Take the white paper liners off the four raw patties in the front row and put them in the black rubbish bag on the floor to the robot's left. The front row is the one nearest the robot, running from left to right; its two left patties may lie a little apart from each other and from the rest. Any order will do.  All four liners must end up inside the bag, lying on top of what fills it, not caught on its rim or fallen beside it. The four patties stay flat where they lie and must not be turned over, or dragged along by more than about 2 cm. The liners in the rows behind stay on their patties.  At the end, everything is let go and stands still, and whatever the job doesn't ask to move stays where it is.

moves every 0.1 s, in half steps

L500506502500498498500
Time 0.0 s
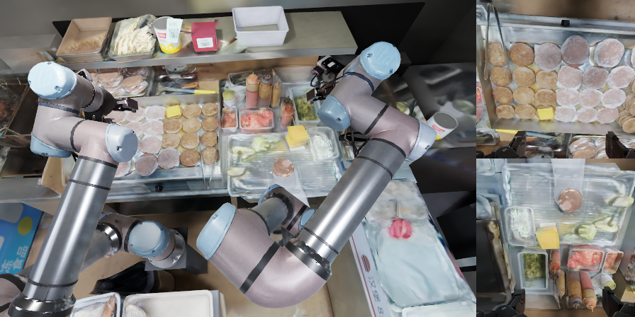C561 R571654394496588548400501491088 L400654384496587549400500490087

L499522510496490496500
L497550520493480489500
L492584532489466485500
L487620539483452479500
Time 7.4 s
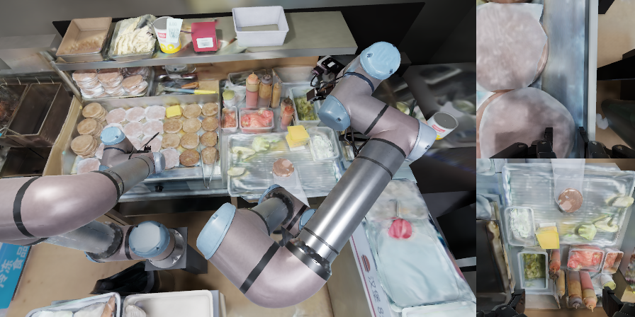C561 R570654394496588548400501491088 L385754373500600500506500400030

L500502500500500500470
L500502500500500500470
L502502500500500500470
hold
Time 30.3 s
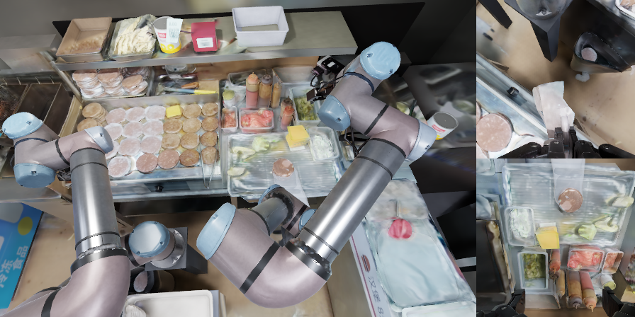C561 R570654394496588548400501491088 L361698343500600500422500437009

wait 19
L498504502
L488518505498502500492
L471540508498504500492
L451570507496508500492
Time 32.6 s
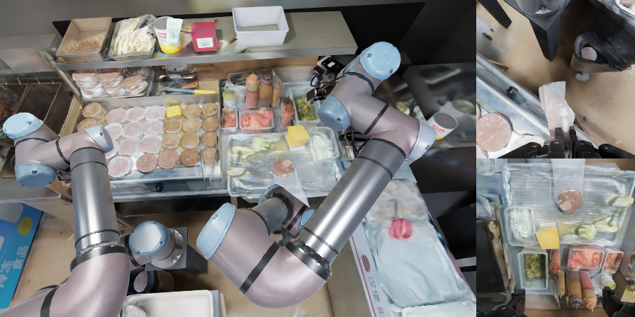C561 R570654394496588548400501491088 L360699343500600500422500437009

L430600503494510500492
L412632496492514501492
L397662483492516499492
L388688462490518499492
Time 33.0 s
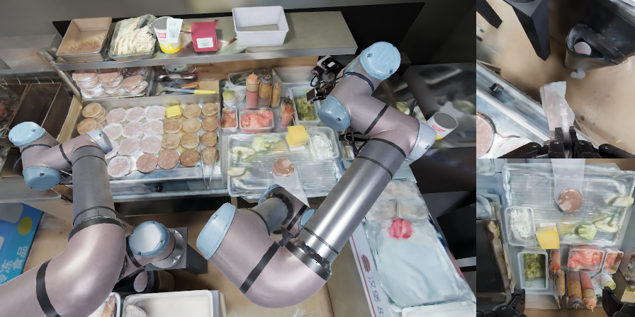C561 R570654394496588548400501491088 L349715343500600497419498442009

L386712438490520497492
L390730408488522497492
L419682418490516497492
L431690395490518495492
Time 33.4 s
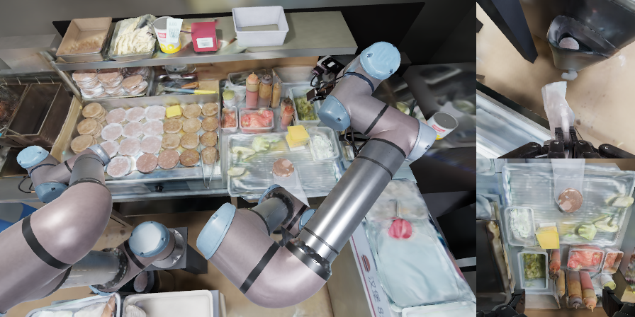C561 R570654394496588548400501491088 L336739335500600493414497449009

L447696370490518495492
L459714339488522493492
L475670366490516493492
L493674345491518491492
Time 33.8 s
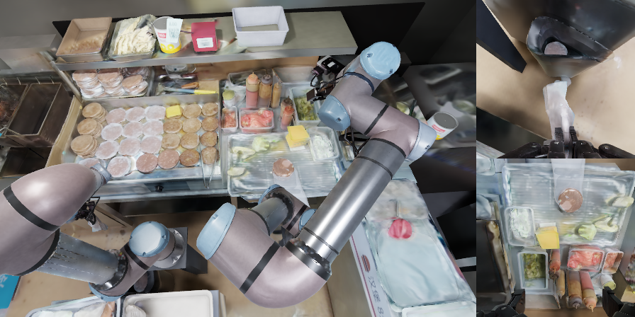C561 R570654394496588548400501491088 L330760322501599489411496455009

L516672331491518489492
L537678308491520487492
L539638346493516491492
L557632340493518489492
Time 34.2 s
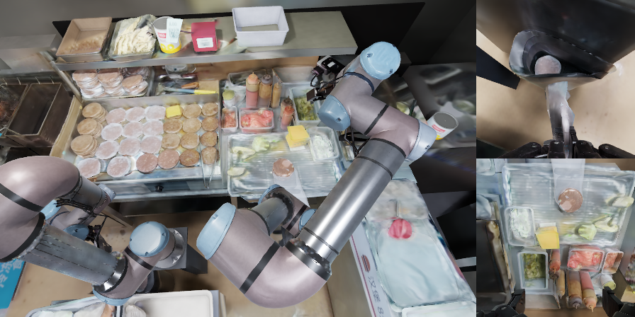C561 R570654394496588548400501491088 L333782300505599485407499463009

L575622339495518490492
L594616332495518488492
L608608333495518486492
L615592345495518486492
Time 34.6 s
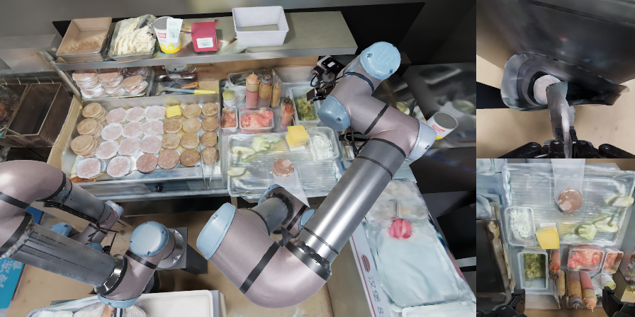C561 R570654394496588548400501491088 L341795283508598483405502469009

L612574363497516486492
L604556387497514488492
L586542412499512490492
L566528436499508492492
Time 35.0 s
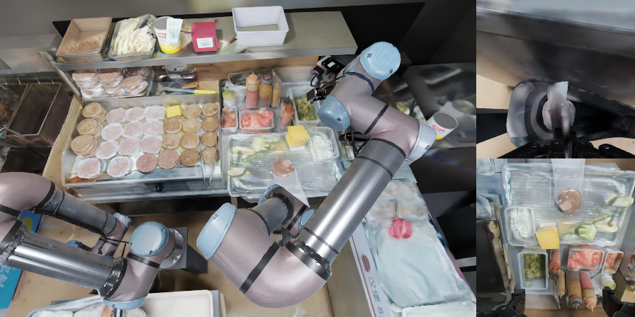C561 R570654394496588548400501491088 L354804266512597481403507476009

L543516461498506496492
L526508478
L515504487
L509502493
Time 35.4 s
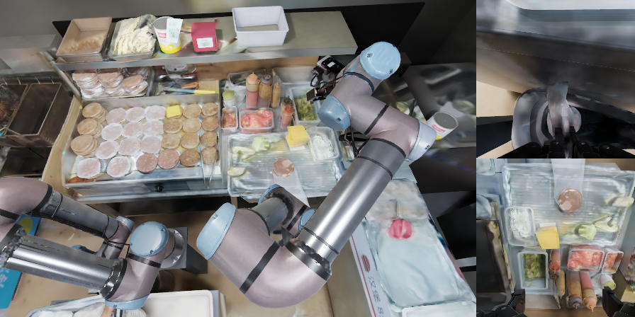C561 R570654394496588548400501491088 L358806262513597480403508477009

L506502496
L504500498
hold
hold
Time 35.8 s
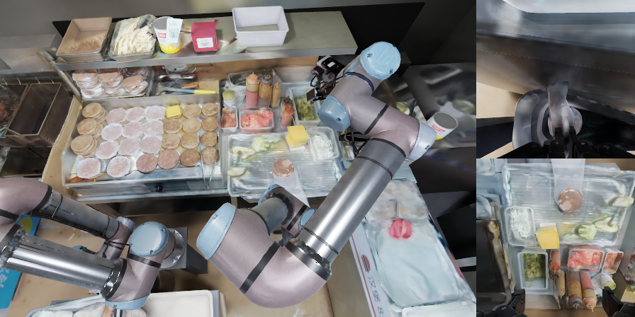C561 R570654394496588548400501491088 L359806262513597480403508478009

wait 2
L494508502
L486528505
L473560508502500498492
L465598512
L461638513502498496492
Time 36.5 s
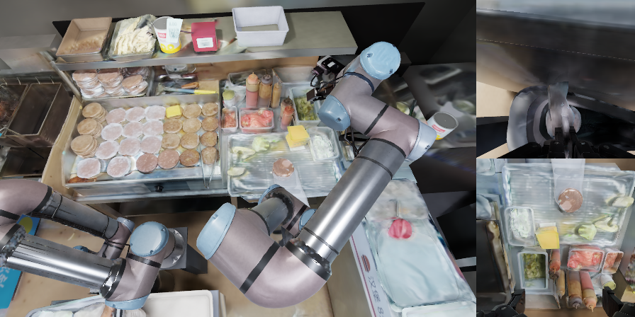C561 R570654394496588548400501491088 L356812263514597480403509478009

L465672512
L477700508
L494716504500498496492
L510718499
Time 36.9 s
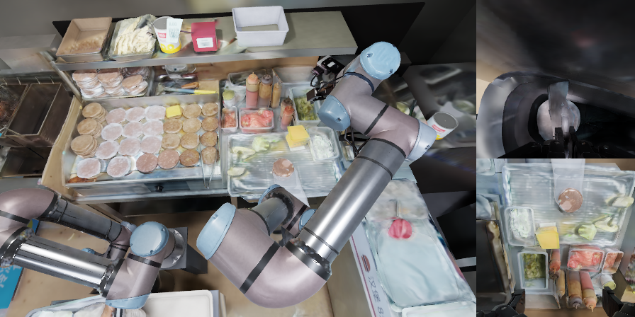C561 R570654394496588548400501491088 L353834264515597480403511477009

L526706494
L533678492
L533636492
L524590494
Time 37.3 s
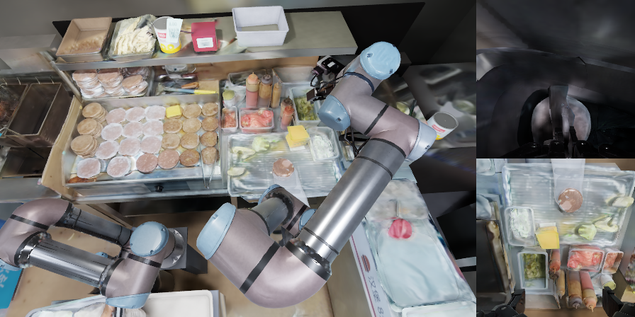C561 R570654394496588548400501491088 L356856263516597480403511477009

L516552497
L508528499
L504514500
L500506500
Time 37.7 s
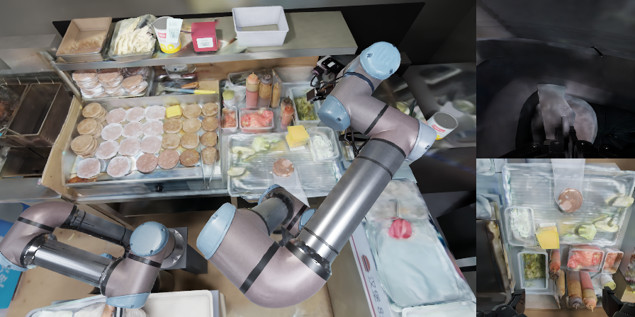C561 R570654394496588548400501491088 L358861263516597480403511476009

hold
hold
hold
hold
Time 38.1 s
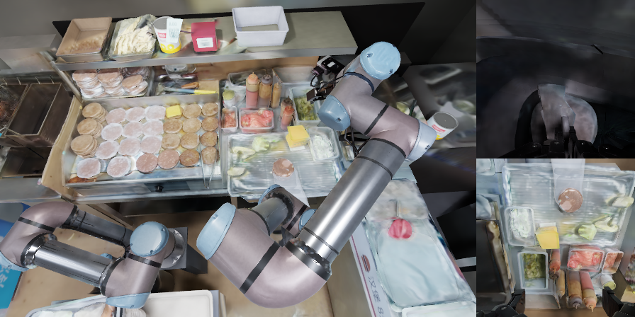C561 R571654394496588548400501491088 L357861263516597481403511477009

hold
hold
hold
hold
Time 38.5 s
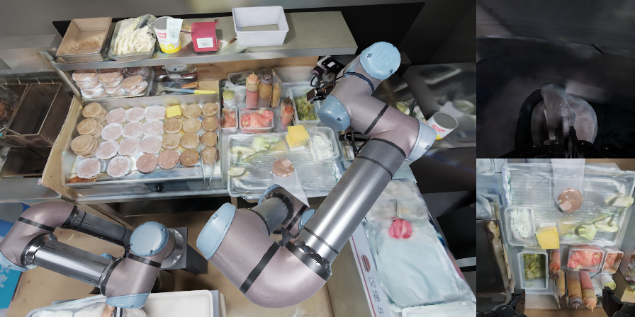C561 R571654394496588548400501491088 L357861263516597481403511477009

L498490502500500498522
L498480502500500498522
L494460506500500498522
L491442507500500498522
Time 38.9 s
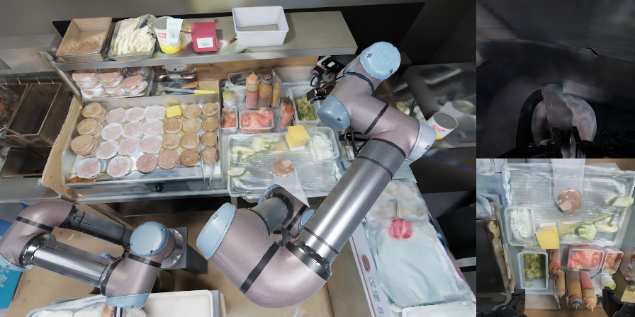C561 R571654394496588548400501491088 L357859263517597481404512477022

L483404515500500500515
L477370520
L472342528
L469324536
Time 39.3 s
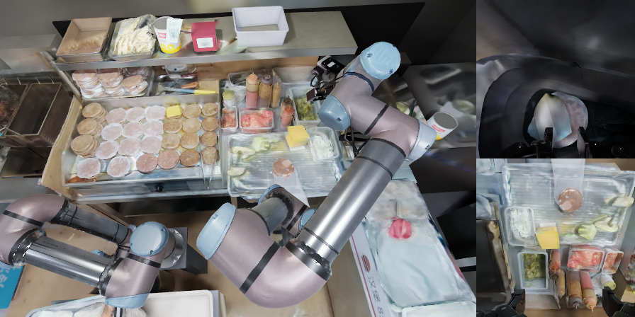C561 R570654394496588548400501491088 L354845265517597481404512476030

L476362530
L475366540502490502500
L475368550506478502500
L471360572510464505500
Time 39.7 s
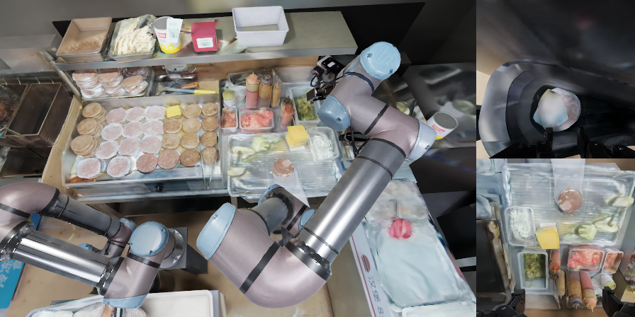C561 R570654394496588548400501491088 L351828270517597482404512473030

L468352588514452507500
L465350602515446509500
L474384580514456507500
L474384586514454507500
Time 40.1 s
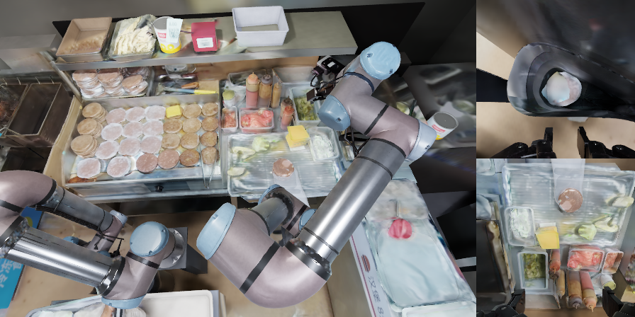C561 R570654394496588548400501491088 L347811281516598491411511455030

L478382595514454507500
L479372609513448509500
L486364621509444511500
L493394596505456508500
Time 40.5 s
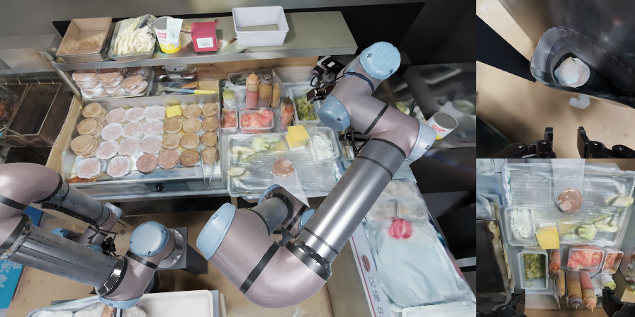C561 R570654394496588548400501491088 L344796293514599499422510438030

L499392600501456510500
L505390607497456510500
L508380619497452512500
L511372629495448514500
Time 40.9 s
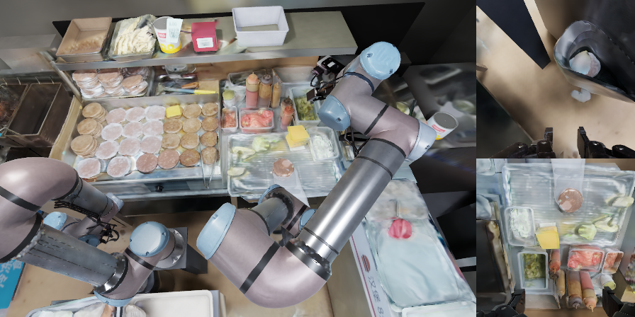C561 R570654394496588548400501491088 L344783306509600501435507424030

L511400601497460512500
L513398605497460512500
L515398609497458512500
L516388623495452512500
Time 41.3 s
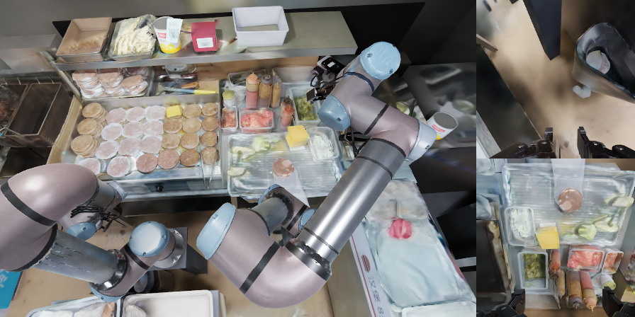C561 R570654394496588548400501491088 L345772317505600501448503415030

L517380639497450510500
L515406609497460508500
L516406615498462504500
L518406621500460502500
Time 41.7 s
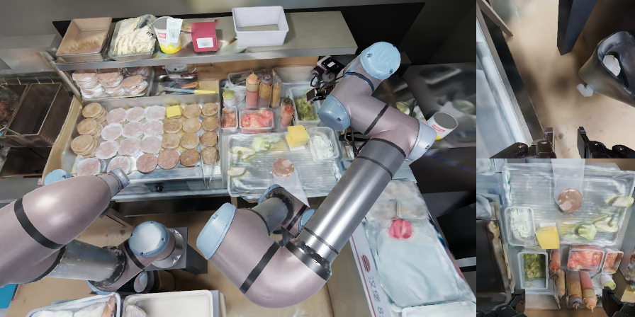C561 R570654394496588548400501491088 L347757334500600500467500406030

L519400636500456502500
L520394650500452500500
L518418618500464500500
L518414621500462500500
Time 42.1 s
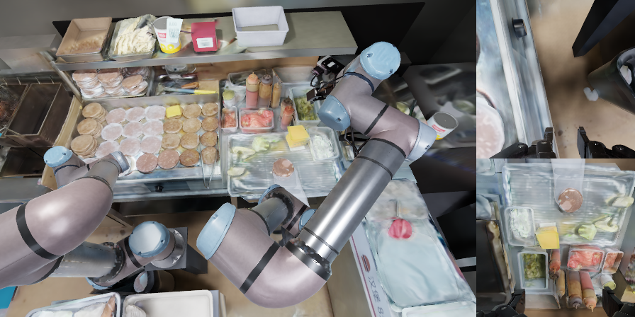C561 R570654394496588548400501491088 L349746350500600500484500401030

L519412626500462500500
L521404640500456500500
L516422611500466500500
L513446579500476500500
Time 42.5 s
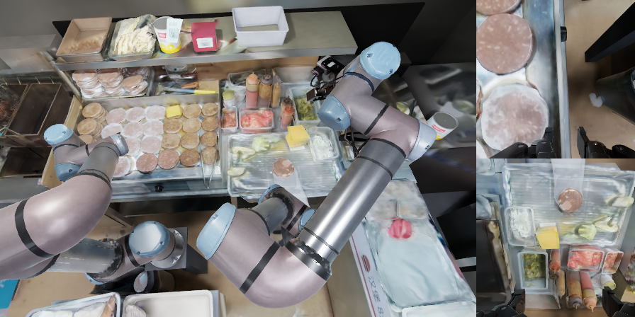C561 R570654394496588548400501491088 L351736364500600500500500400030

L509470545500486500500
L506484522500492500500
L503494512
L504498506
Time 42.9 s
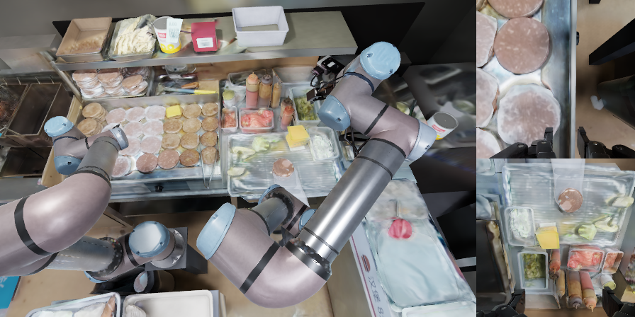C561 R570654394496588548400501491088 L351733368500600500505500400030

L502500504
hold
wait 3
L498526504500504500500
L495584512500508500500
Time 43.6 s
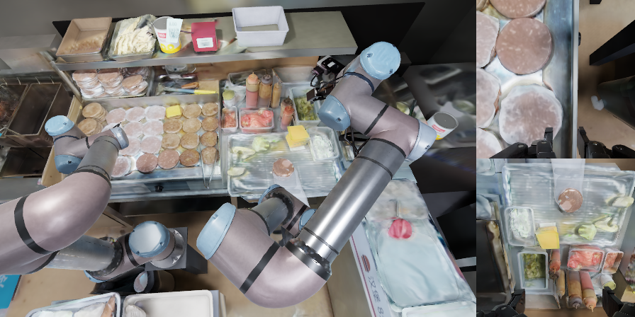C561 R570654394496588548400501491088 L351734369500600500505500400030

L493638516500512500500
L495650512500512500500
L497620508500508500500
L500580502
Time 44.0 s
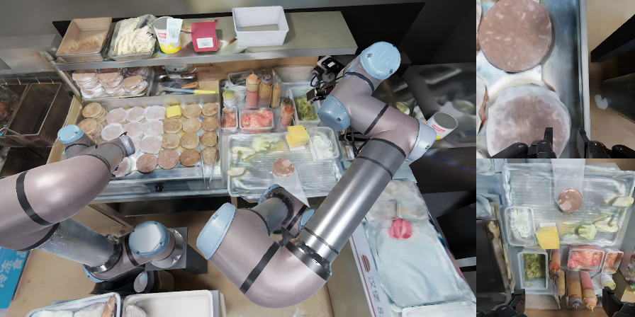C561 R570654394496588548400501491088 L351749371500600500500500400030

L500544500
L500522498
L500510498
L500504498
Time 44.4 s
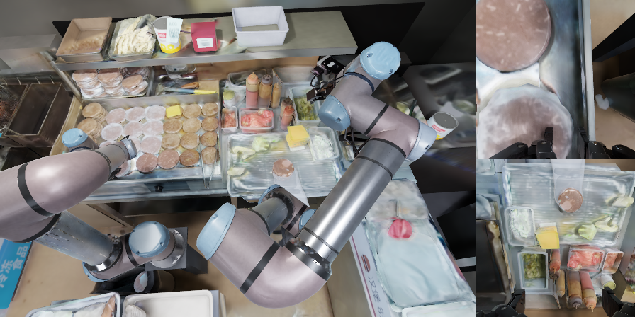C561 R570654394496588548400501491088 L351753371500600500500500400030

hold
hold
hold
hold
L500496500500500500470
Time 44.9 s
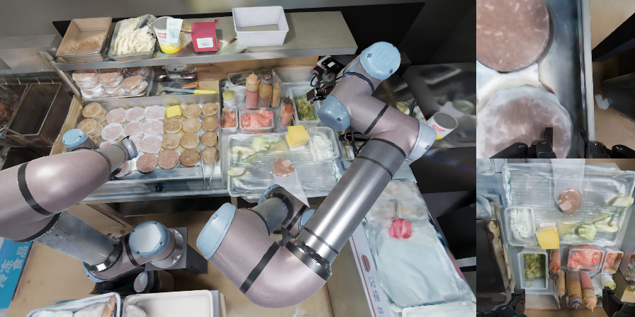C561 R570654394496588548400501491088 L351754371500600500500500400030

L500496502500500500470
L500498502500500500470
hold
L500500502500500500480
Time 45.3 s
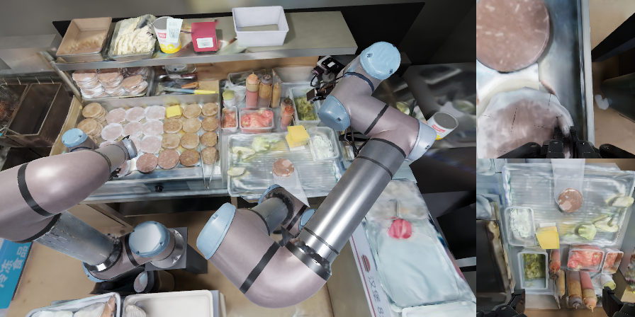C561 R570654394496588548400501491088 L351753371500600500500500400010

L500500502500500500490
L502500500500500500490
L502502500500500500490
L500486496
L501470492
L502434476
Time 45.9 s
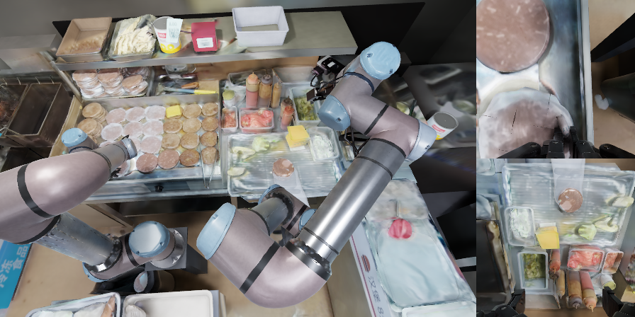C561 R570654394496588548400501491088 L351752371500600500500500400010

L501402462
L502390448500510500491
L502388438500520500491
L503392426500532500491
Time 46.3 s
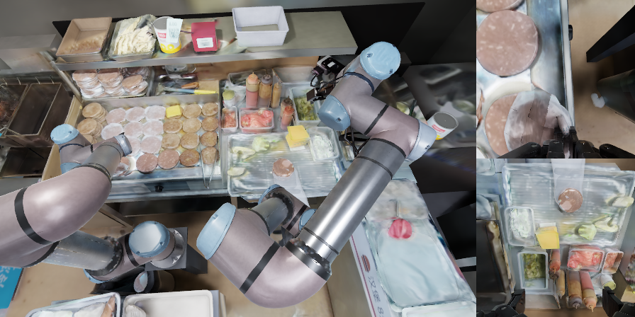C561 R570654394496588548400501491088 L351741366500600500498500400010

L504396416500542500491
L504398406500548500491
L505396396500552500491
L505396390500554500491
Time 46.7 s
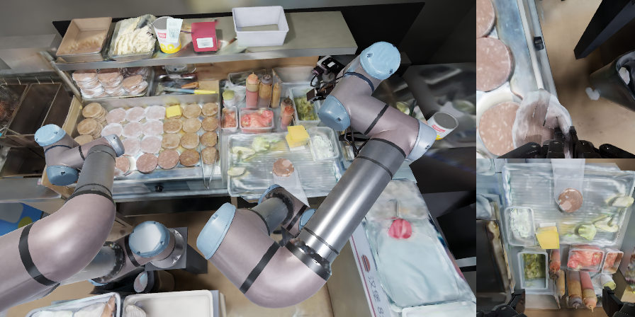C561 R570654394496588548400501491088 L352727355500600500477500403010

L506394386500556500491
L506420412500542500491
L504446440500528500491
L502470466500516500491
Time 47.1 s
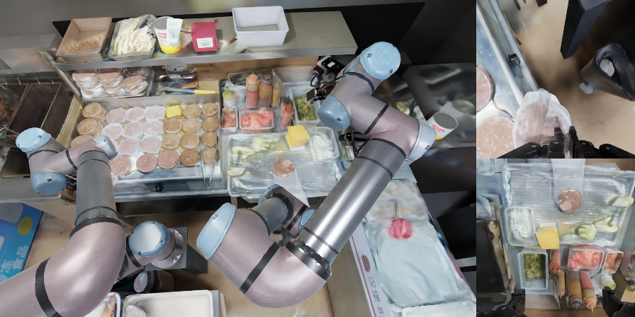C561 R570654394496588548400501491088 L353717344500600500459500409010

L501486482500508500491
L499492492
L498496496
hold
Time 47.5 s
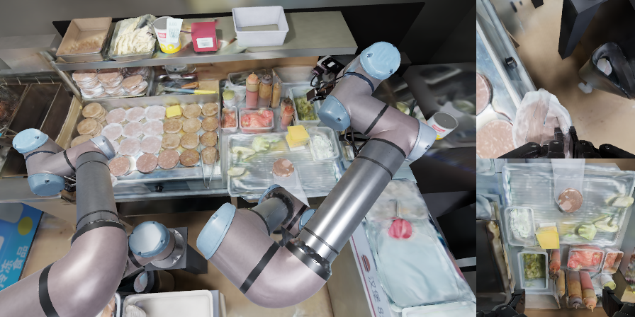C561 R570654394496588548400501491088 L353716342500600500457500410010

hold
hold
hold
hold
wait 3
